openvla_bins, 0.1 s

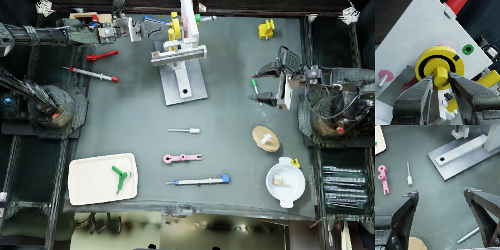R 193 -114 840, -85 0 52, 22 -90 37, 64. L -57 -290 847, 98 -18 4, 12 45 -88, 20. Camera 972, -1 -27 -96

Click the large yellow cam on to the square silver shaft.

128 128 128 128 128 128 255 129 128 128 128 128 128 0
